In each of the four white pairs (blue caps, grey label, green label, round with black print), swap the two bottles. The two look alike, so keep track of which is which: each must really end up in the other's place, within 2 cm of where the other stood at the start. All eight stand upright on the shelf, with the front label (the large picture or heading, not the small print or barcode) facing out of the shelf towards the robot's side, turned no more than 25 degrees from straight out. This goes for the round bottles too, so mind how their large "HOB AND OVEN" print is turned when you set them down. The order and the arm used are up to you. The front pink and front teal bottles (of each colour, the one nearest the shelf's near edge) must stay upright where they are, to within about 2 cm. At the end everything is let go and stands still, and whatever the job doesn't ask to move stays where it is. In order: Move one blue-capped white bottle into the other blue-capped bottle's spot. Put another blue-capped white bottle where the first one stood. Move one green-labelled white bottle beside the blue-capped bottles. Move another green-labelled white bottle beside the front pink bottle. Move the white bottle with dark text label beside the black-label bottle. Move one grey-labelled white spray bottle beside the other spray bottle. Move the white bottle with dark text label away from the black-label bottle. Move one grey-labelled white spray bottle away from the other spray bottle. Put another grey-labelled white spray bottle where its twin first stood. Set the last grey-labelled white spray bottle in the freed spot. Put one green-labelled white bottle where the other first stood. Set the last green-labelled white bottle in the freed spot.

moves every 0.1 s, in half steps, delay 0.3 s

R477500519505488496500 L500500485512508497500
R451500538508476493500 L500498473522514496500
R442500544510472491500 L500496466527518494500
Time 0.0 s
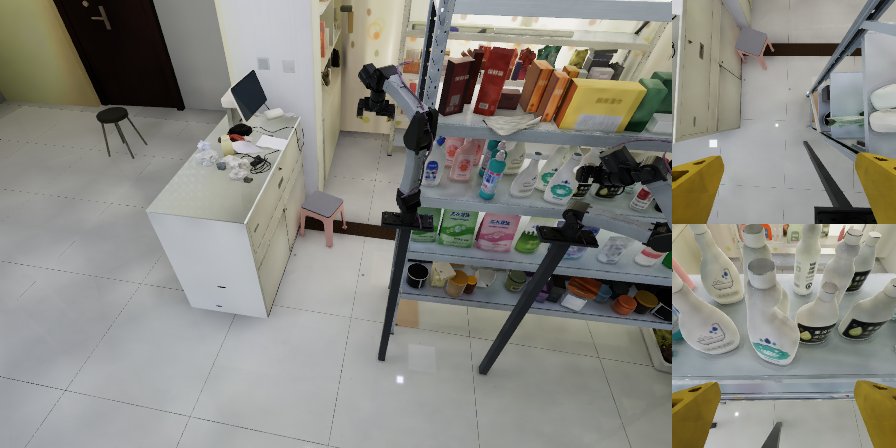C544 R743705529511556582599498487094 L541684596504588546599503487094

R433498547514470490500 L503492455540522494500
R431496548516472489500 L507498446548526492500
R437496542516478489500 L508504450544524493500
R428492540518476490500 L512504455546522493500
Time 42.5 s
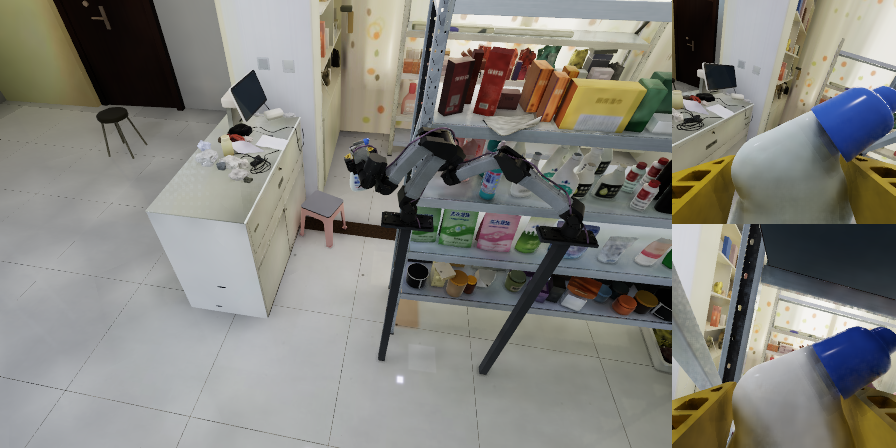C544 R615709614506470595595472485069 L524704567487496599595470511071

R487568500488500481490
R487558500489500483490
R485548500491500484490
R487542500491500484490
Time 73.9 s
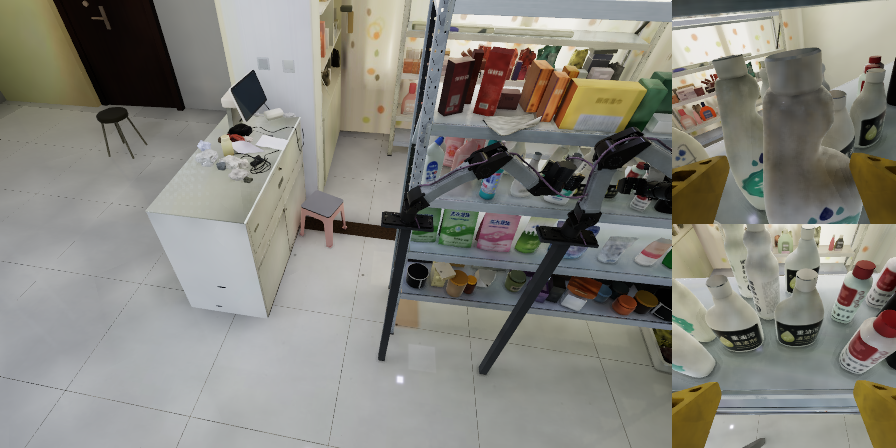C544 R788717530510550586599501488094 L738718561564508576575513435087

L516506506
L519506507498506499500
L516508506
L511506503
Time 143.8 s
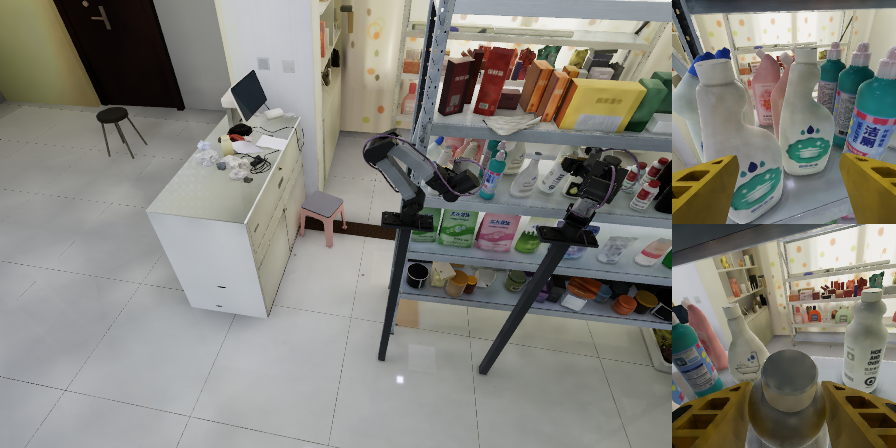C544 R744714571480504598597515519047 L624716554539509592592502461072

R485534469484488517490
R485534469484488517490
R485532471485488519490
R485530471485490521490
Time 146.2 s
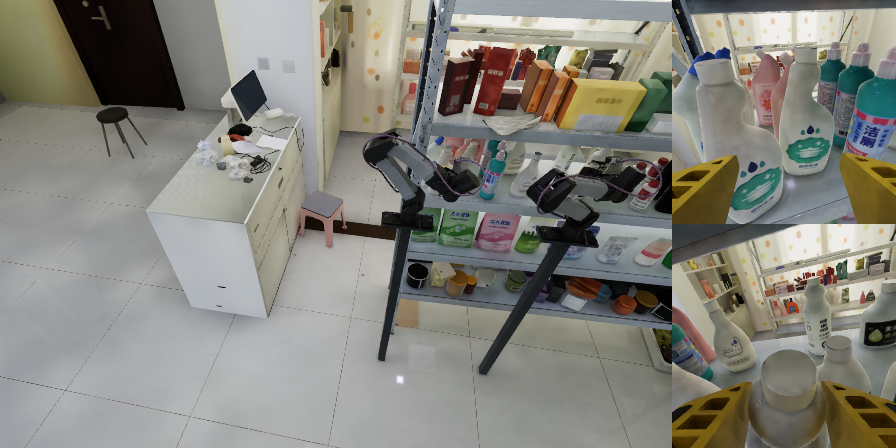C544 R755713551502512599598518496047 L624716554539509592592502461072

R534514502486512488490
R509530503491502498490
R491528505495494506490
R483536505497492511490
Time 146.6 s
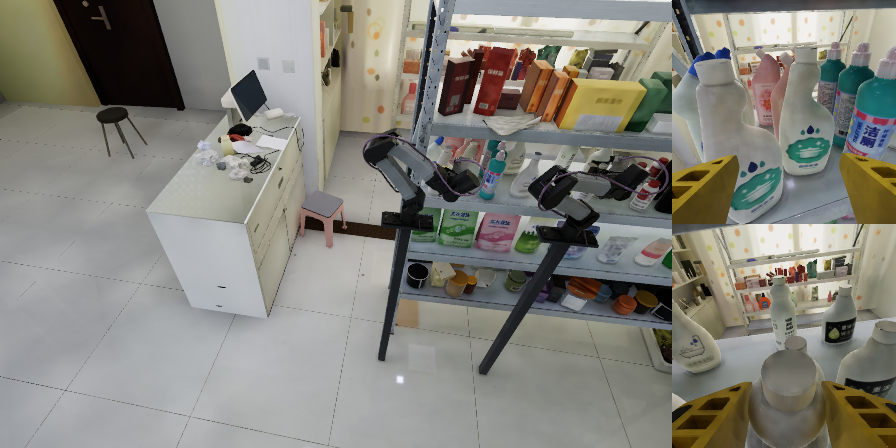C544 R765714550519519596598506480047 L624716554539509592592502461072

R480542504496492516490
R484540501496496516490
R487536500497498518490
R489532499496498516490
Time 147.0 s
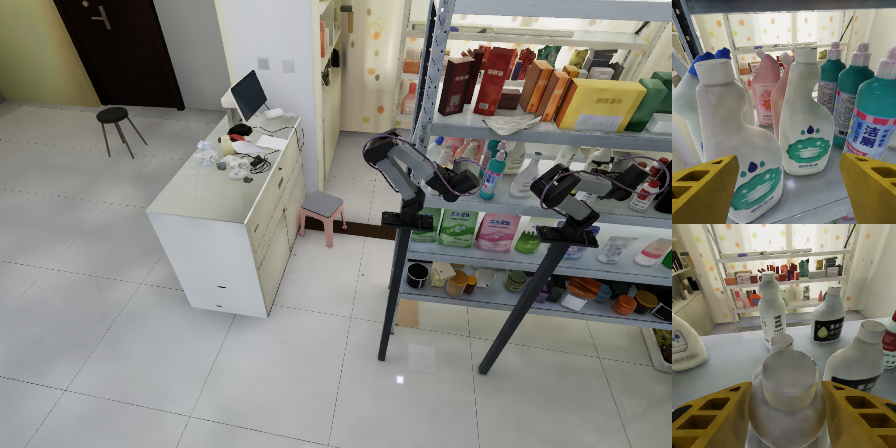C544 R766716550520519596598504479047 L624716554539509592592502461072

R487530500495498518490
R485530500495498518490
R485530500495496518490
R485530500496496520490
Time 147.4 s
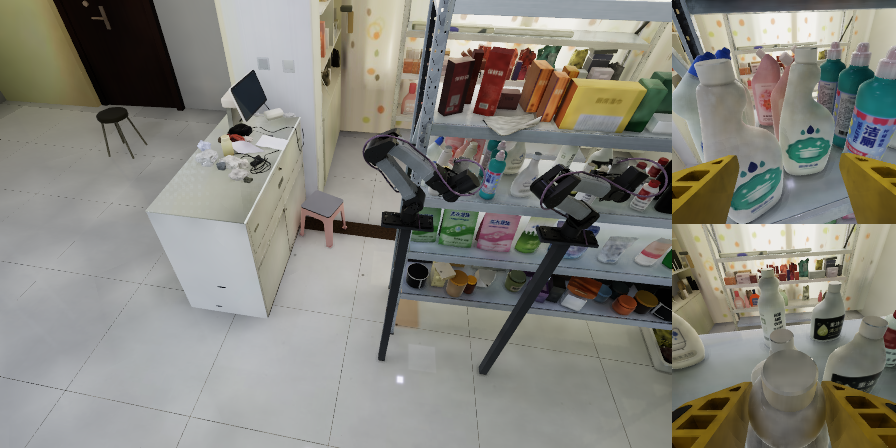C544 R766717550521519596598503479047 L624716554539509592592502461072

R484530501496496520490
R484530501496496520490
R485530500496496520490
R496510501500498506490
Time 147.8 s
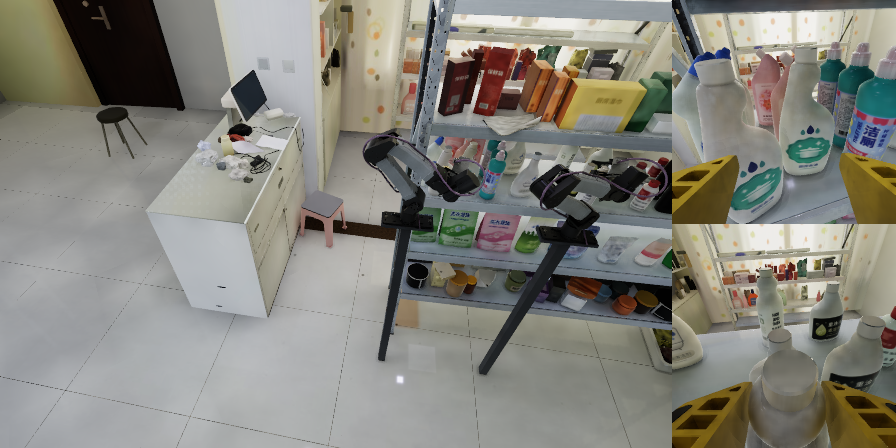C544 R766717550521519596597503478047 L624716554539509592592502461072

R506490500502502491490
R506490500500502494490
R506490500500502494490
R506490500500502494490
R506490500500502494490
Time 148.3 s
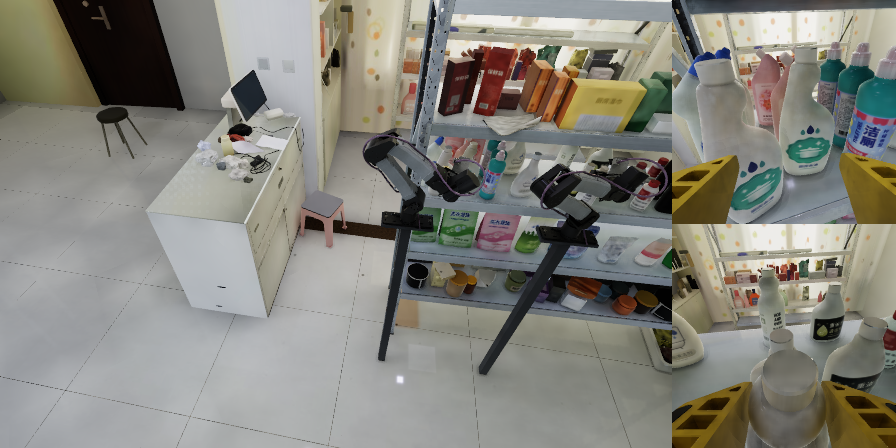C544 R766717550520519596598502479047 L624716554539509592592502461072

R506490500500502494490
R506490500500502494490
R506490500500502494490
R506490500501502496490
R506490500501502496490
R504490499
R504490499
R502492499
R502492499
R502492499
R500492500
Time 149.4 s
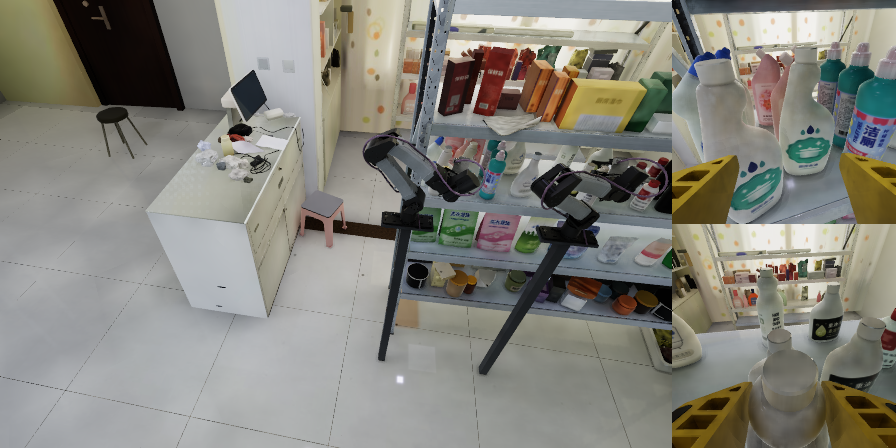C544 R767717550522519596597501478047 L624716554539509592592502461072

R500492500
R500492500
R498492501
R499492502
R497492503501498498528
R498494501501500498528
R498498501501500498522
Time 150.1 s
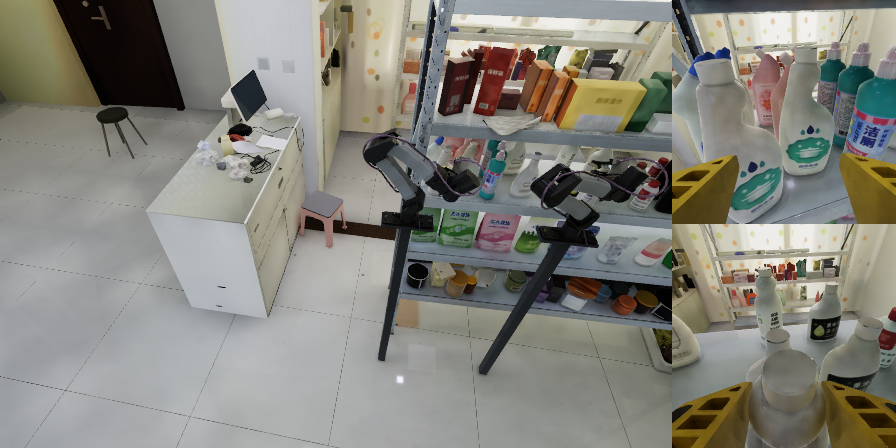C544 R767717550522519596597501477047 L624716554539509592592502461072

R496526499497500511500
R496544499494500523500
R495544497494502523500
R495528497495502518500
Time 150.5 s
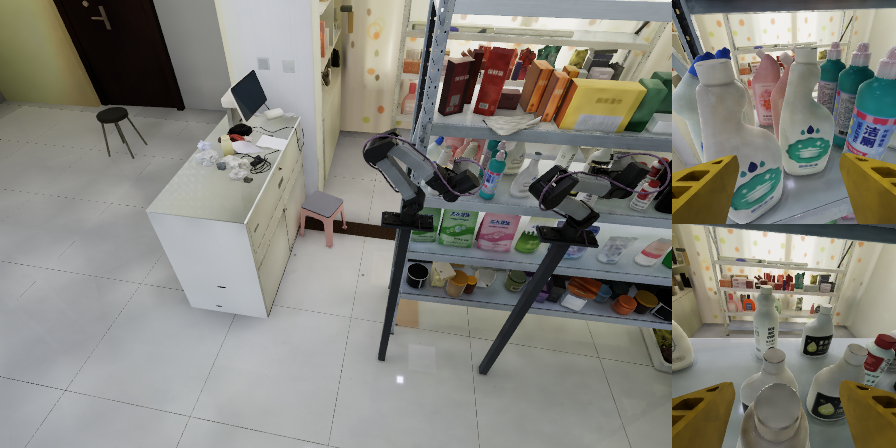C544 R767710550523513596597491478074 L624716554539509592592502461072

R495508497497502511500
R498498499498500507500
R500492500
R502490499
